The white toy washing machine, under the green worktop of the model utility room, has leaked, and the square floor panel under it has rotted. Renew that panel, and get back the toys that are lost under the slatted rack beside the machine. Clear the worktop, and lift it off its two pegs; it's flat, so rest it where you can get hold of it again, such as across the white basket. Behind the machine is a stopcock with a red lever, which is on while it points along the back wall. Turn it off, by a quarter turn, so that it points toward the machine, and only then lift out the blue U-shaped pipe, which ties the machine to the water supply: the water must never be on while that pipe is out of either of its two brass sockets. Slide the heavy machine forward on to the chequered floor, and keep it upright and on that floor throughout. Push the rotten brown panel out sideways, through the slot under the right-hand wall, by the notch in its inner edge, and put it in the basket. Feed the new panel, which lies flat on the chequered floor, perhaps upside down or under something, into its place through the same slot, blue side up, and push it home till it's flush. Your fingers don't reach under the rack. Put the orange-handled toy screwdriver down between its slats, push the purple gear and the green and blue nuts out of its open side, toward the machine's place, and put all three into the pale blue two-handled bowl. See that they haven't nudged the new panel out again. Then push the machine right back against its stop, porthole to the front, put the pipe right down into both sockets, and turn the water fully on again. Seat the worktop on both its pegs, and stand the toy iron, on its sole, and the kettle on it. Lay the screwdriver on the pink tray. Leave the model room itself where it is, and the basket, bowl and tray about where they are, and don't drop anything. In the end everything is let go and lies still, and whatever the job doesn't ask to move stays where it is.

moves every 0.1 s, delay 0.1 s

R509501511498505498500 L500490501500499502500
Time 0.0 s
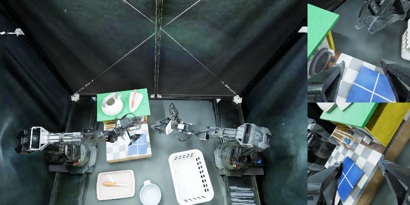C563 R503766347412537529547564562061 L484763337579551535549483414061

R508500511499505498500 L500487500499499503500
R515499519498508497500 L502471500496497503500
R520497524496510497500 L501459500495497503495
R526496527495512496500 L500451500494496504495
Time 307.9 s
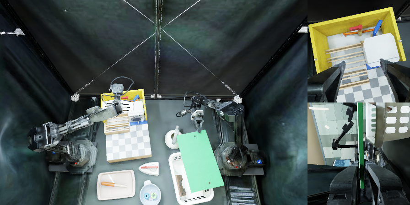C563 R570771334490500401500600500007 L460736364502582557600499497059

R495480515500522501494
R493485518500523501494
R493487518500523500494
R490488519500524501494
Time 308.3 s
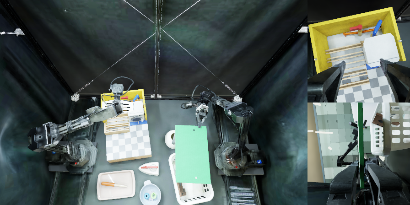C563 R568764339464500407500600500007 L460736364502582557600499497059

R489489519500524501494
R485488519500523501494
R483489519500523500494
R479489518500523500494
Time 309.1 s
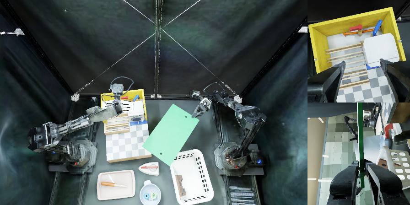C563 R557756352422500438499600500007 L460736364502582557600499497059

R467490517500523501494
R463490516500523501494
R461491516499523500494
R459492515499521500494
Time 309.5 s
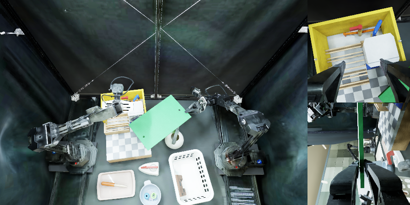C563 R545752359406500467499600501007 L460736364502582557600499497059

R458494513499519500494
R463496511499515500494
R462497508500512501494
R460499508500511500494
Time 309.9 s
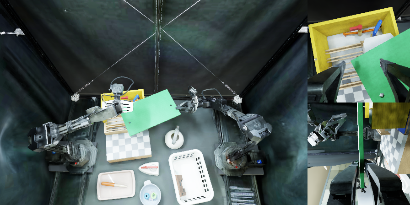C563 R532749364401500488500600501007 L460736364502582557600499497059

R457499507500511500494
R466499505501507500494
R465500506501506500494
R461503508501506500495
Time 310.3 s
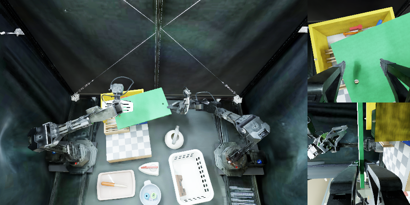C563 R520748366400500499500600500007 L460736364502582557600499497059

R455502507501506500494
R464503503500504500494
R465503503500504500494
R465503506501505499494
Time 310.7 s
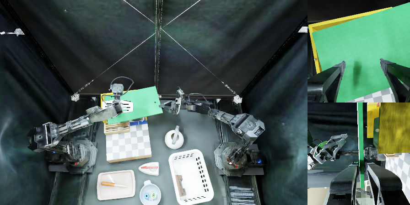C563 R509748367400499506499600500007 L460736364502582557600499497059

R463504504501505499494
R467503502501504499494
R474502502
R481506502
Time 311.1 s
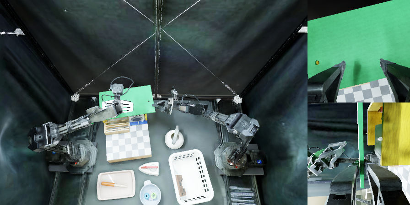C563 R499749369401500512500600500007 L460736364502582557600499497059

R485509502501501500494
R486511501
R487511499
R487509498
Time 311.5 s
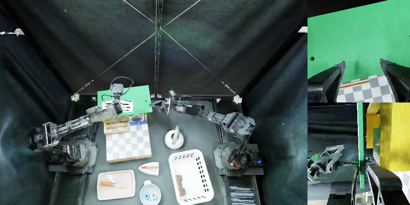C563 R495751370401500514500600500007 L460736364502582557600499497059

R489508498502500499494
R489508498
R489506498
R491505498
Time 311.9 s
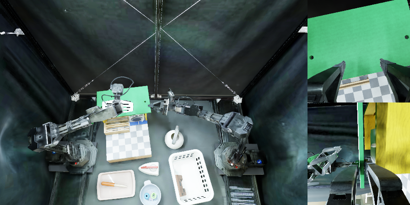C563 R494753370401500515500600500007 L460736364502582557600499497059

R493503498
R493502498
R494502498
R495502498
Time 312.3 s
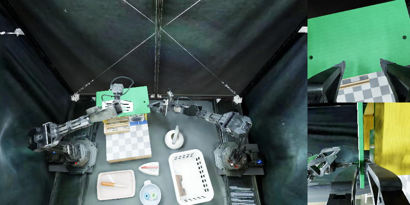C563 R493754370401500515500600500007 L460736364502582557600499497059

R497501498
hold
hold
hold
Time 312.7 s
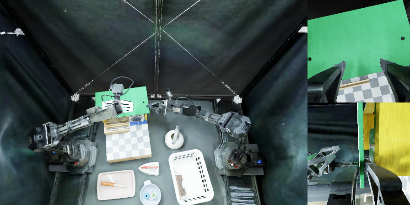C563 R492754370401500515500600501007 L460736364502582557600499497059

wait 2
R502505499499501501495
R504507498
R505509499
R505508498
R504507499
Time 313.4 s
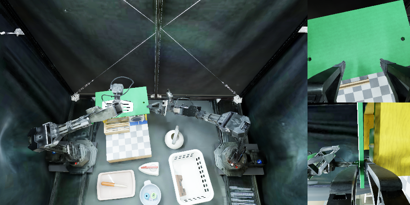C563 R492755370401499515499600502007 L460736364502582557600499497059

R503506500
R503506499
R503505500
R503506499
R503506501
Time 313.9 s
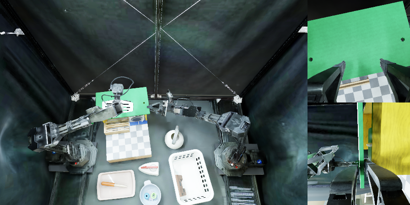C563 R492755369401499515499600501007 L460736364502582557600499497059

R502508501
R501507501
R501505501
R501502501
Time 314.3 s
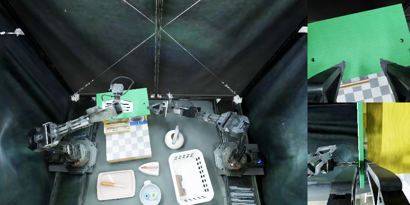C563 R493757369401499515499600501007 L460736364502582557600499497059

hold
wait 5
R500502500
R501506500
R500505500
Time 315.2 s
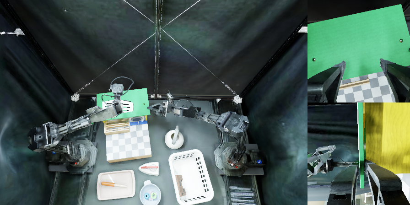C563 R493758369401499515500600501007 L460736364502582557600499497059

R500502500
hold
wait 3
R500500500500500500531
R500500500501500500531
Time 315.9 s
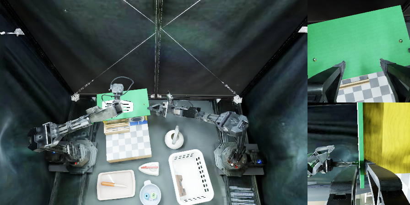C563 R493759369401499515499600501010 L460736364502582557600499497059

R500501500500500500522
R500500500500500500505
hold
hold
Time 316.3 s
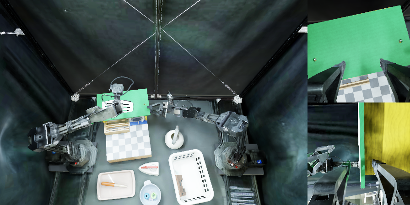C563 R493759369401499515499600501036 L460736364502582557600499497059

hold
R510501499
R520500497
R528495497
R529488499
R525487499
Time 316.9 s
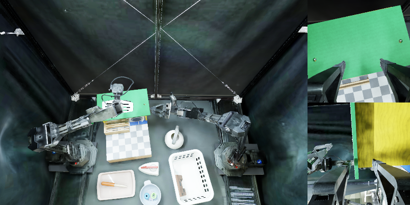C563 R499761368401501515501600499036 L460736364502582557600499497059

R521488498
R513491498
R511489499
R510488500
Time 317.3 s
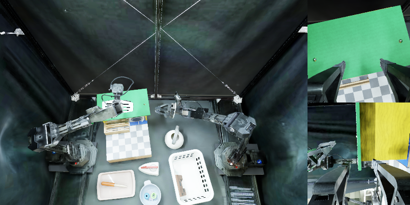C563 R505760368401501515501600500036 L460736364502582557600499497059

R510488500
R510488500
R510489500
R509489500
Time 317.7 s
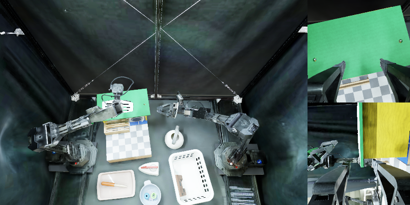C563 R508758367401500515500600501036 L460736364502582557600499497059

R508490500
R505491500
R503493500
R502494500
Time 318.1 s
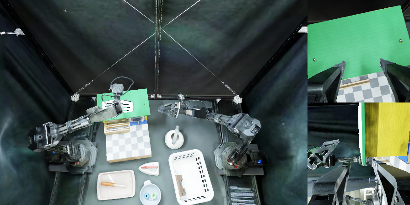C563 R510757367401500515500600501036 L460736364502582557600499497059

R502494500
R502494500
R502494500
R501495500
R501496501
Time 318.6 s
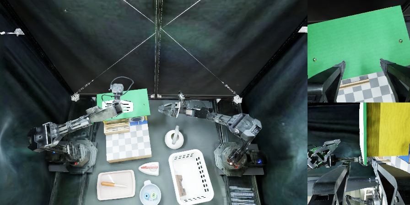C563 R510756367401500515500600501036 L460736364502582557600499497059

R501498501
hold
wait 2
R508497505 L512505496
R517496510 L524511492501501500500
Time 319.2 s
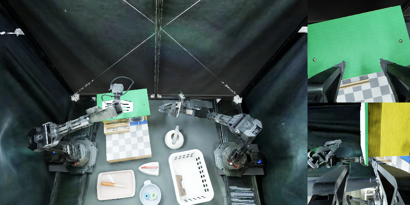C563 R510755367401499515499600501036 L460736364502582557600499497059

R525495517 L535514487502503500500
R527495519 L539513485502504500500
R527494518 L539514485502504500500
R527495516 L539513486502503499495
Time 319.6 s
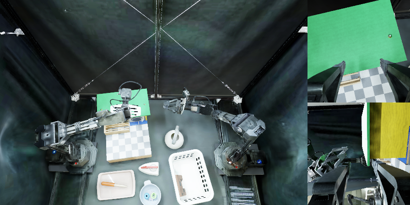C563 R517754372401499515499600500036 L469741361502581558600500496059

R527496516 L539513487502503499495
R527494517 L539513486502503499500
R517497511 L526507490501502499500
R513496509 L526507490501502499500
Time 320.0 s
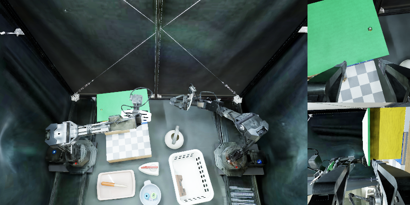C563 R528752379401499516499600500036 L483747356504580559600501492055

R511496508 L531509489502502498500
R514494511 L537511487502503498500
R510495510 L527506489501503498500
R504496506 L526506489501503499500
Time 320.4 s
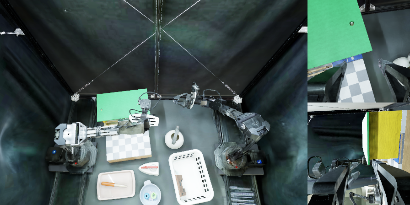C563 R533752381401500515499600499036 L493751353506580560599501489055

R499496503 L530507489502502498500
R498496502 L536511486502503499500
R498495502 L525506488
R498497502 L525505489501502499494
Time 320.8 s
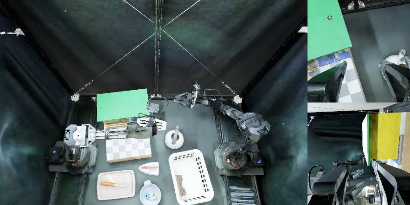C563 R533751382401499515499600500036 L504756349508579561599501486055

R498498501 L530507489502502498494
L536509487502502498500
L524503488
L525503489501502498500
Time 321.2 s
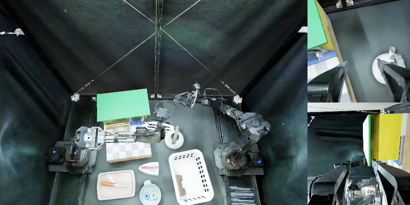C563 R533751382401499515499600501036 L514760346510578562599501484049

L530505489502502498500
L535508487502502499500
L524503488502502499500
L524502488501503498495
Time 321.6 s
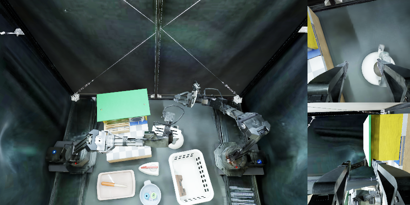C563 R533750382401499515499600501036 L524765343511577563598500482049

L526502489501503498495
L526504489502503499500
L523501489501502498500
L516496492
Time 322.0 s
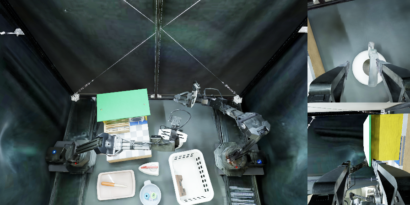C563 R533750382401499515499600501036 L532769340513576564598501480045

L509498495501501498500
L505500497
L505500496501502498500
L504500495
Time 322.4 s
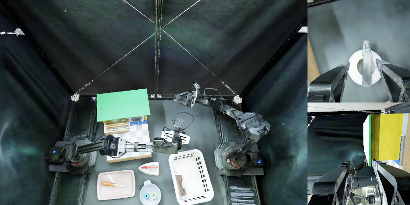C563 R533750382401499515499600501036 L536772339513575564598501479045

L503500496
L502501496
L502502496
L502501496501501499500
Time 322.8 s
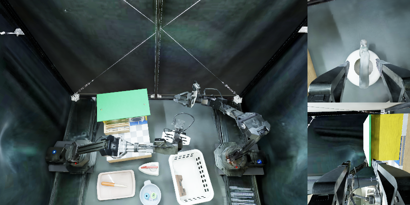C563 R533750382401499515499600501036 L537774338515575564598500478045

L501498496
L500497496
L499495497
L499494497
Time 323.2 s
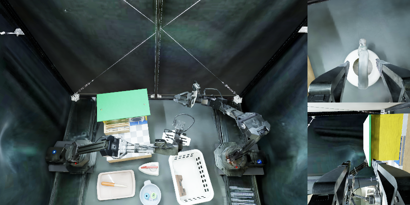C563 R533750382401499515499600501036 L538776338515575565597500477045

L500493497
L500493497
L500493499
L500495498
L499494499
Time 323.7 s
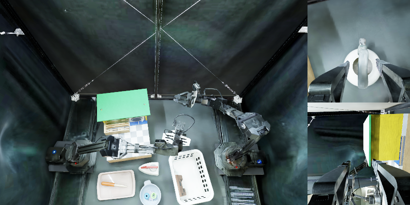C563 R533750382401499515499600501036 L538776337515575565597500477045

L499494500
L499494501
L500494500
L500496500
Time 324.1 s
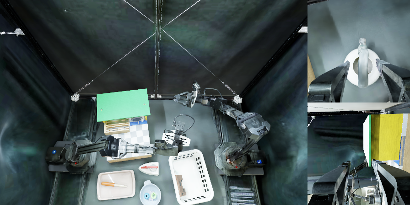C563 R533750382401499515499600501036 L538775337515574565597500477045

L500497500
hold
hold
hold
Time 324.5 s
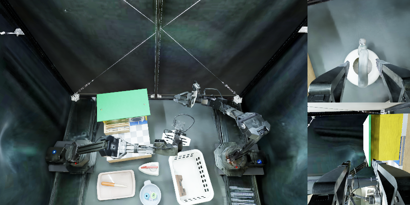C563 R533750382401499515499600501036 L537774337516574565597500477045

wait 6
L501512500500502500500
L502524499500504500500
L500532501500503500500
L500529500
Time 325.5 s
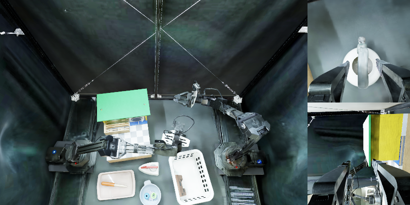C563 R533751382401499515499600501036 L538780337517574565597499475045

L500519501
L500509501
L499504501
L500503501
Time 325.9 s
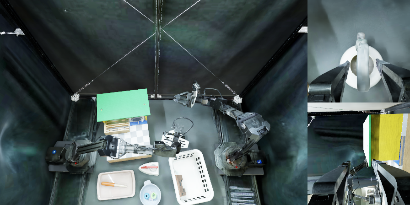C563 R533751382401499515499600501036 L538785337518574564596499474045

hold
L500502501
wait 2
L499502501
L500502500500500501460
L500501501500500500460
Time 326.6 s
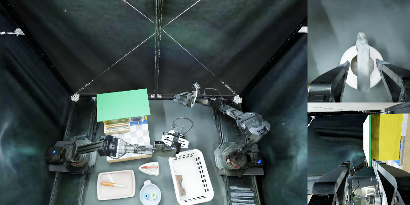C563 R533751382401499515499600501036 L538785337518574564597499474038

L500501501500500500470
L500501500500500500481
L500502500500500501481
L499501501500500501481
L501491500
L501484500
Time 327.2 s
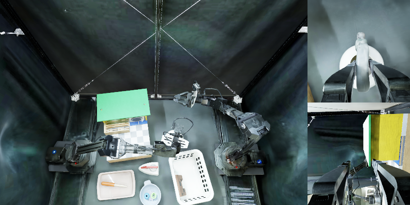C563 R533751382401499515499600501036 L538785337518574564597499474019

L501478500
L501475500
L501482500
L501489500
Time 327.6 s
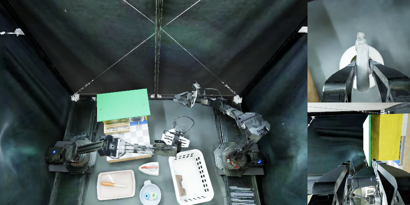C563 R533751382401499515499600501036 L538779337517574564597500474019

L501495500
L500497500
L501496500
L501497499
L501497500
L501496500
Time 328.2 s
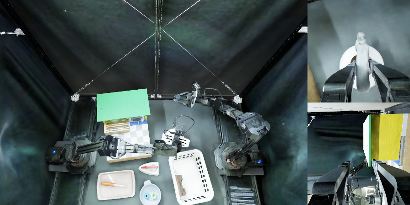C563 R533751382401499515499600501036 L538778337517575564597500474019

L500498499
L500498500
hold
L493486500
L486475501500501500490
L475456501
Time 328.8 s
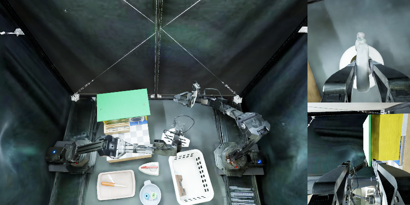C563 R533751382401499515499600501036 L537775337518575564596500474019

L469447500500502500490
L464445501500502500490
L462445501500503500490
L459449502
